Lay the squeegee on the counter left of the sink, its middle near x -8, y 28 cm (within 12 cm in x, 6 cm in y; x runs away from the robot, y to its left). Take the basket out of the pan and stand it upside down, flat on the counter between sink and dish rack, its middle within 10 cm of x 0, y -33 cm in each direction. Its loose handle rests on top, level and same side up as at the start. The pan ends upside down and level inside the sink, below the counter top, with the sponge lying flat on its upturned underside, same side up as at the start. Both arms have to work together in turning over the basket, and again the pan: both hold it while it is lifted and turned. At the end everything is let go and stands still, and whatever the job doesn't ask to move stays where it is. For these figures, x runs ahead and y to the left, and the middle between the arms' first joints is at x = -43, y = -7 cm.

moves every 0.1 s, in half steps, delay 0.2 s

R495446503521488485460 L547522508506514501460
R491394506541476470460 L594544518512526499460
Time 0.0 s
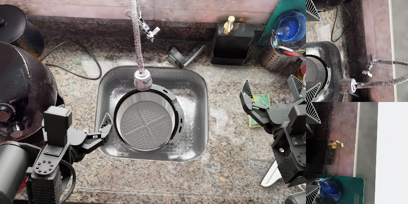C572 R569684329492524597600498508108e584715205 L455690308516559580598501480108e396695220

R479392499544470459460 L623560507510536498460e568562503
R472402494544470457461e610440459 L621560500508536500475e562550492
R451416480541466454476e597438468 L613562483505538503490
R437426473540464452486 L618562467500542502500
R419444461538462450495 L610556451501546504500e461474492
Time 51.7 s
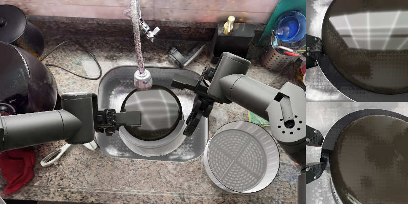C572 R526771309470583454522553582032e572662278 L465773315518597514500514401000e403654271

R441496491499498515500 L553506490499508488500
R441492495499498515500 L550504487497508488500
R446486498501498512500 L544500486498506492500
R452484496501498512500 L539498483498506492500
R456482497500498510500 L537498481496506493500
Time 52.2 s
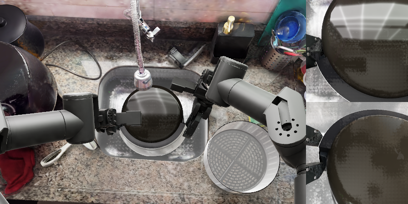C572 R525775308469583454523553582032e571665277 L465776317519597515500516401000e404655271

R459482499498498511500 L533498482497506495500e510496508
R463482498498498509500 L529498483497504495500
R465484500500498508500 L525498484497504495500
R467486499500498508500e502508498 L526498486497504495500
R469488501499498506500e503508497 L522500487497504497500
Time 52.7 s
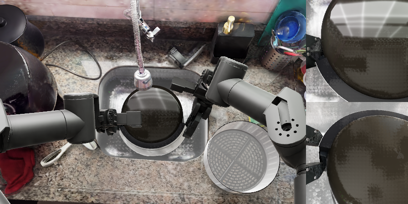C572 R525775308469583454522553582033e571666277 L465776316518597516500516401000e405655272

R471488498500500508500 L520500487
R473488500499500506500 L518500488
R476488501499500506500 L516500488
R478490501 L512500489498502498500
R480490500 L510500490
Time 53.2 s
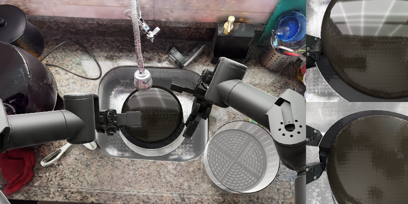C572 R525775308469583454522553582032e572667277 L465776316518597515500516401000e405655272

R482492502501500504500 L508500490
R484492502 L508502492
R486492501 L505502493498500498500
R488492503 L503502493
R489492505500500502500 L503502493
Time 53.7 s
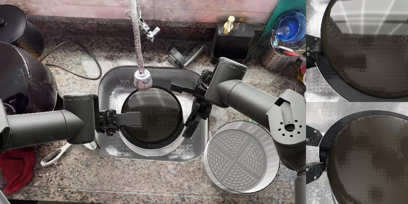C572 R525775308469583454522553582032e572667277 L465776316518597515500515401000e405655272

R488492503 L503502495
R490494502e503506497 L501502496
R490496502e505506497 L501502496
R487496499 L501502496
R492496500 L503502497
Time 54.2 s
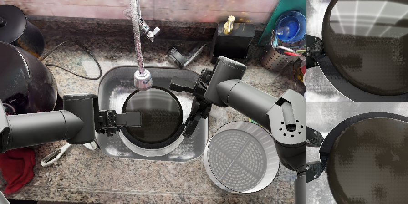C572 R525774308470584454522553582029e572667277 L465776315519597514500515401000e405655272

R494498499 L503500497
R494498499 L503500497
R494498499 L503500497
R500496498500500502524 L500500500
R507496496500500500524 L495498503500500500500
R514490499500500500518 L489496505
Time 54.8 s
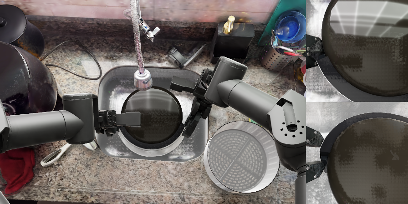C572 R524774308468583454522554581032e572668276 L465777315519597514500514401000e405655272

R519486504500500498506 L485494507
R517470504 L487482507
R513454501 L489468507
R513436511508492500500 L491448504504500499500
R513424522515484503500 L494434499505498495500
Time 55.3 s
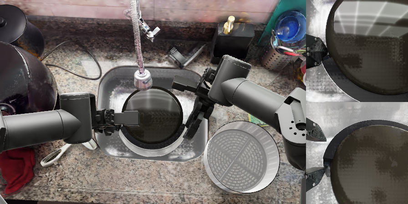C572 R526768306468582453522555581052e578662277 L463773316519597514500514401000e401653268

R518416535524468505500 L500424484509496477500
R522412544532454507500 L506418470513494464500
R534412552541442509500 L507418447513492450500e402492364
R546414557548432512500 L515416431517492439500
R566422555547430510500 L510418418509488441500
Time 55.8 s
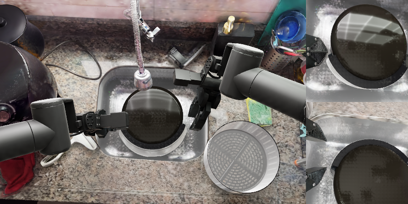C572 R528750313475588461494539592052e587650276 L465756311538590521505520402000e389648255

R579430552544430506500 L513418411500488447500
R603444547542428503500 L519416410493490459500
R616454544541428501500 L516420408484492467500
R629468535540430495500 L521412409480496474500
R632476530539430491500 L517412412475498479500
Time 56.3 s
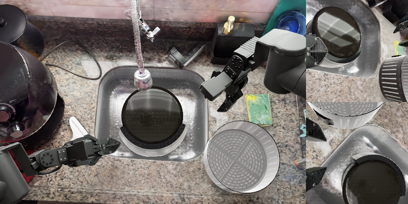C572 R548732325485598486428499569052e605637268 L471732286574562526523513404000e376651214

R626494507536430488500 L512446452485498489500
R625508490535434484500 L500484492e506508474
R615526464531438483500 L497502503e503508493
R604536450531440481500
R557520471518466490500
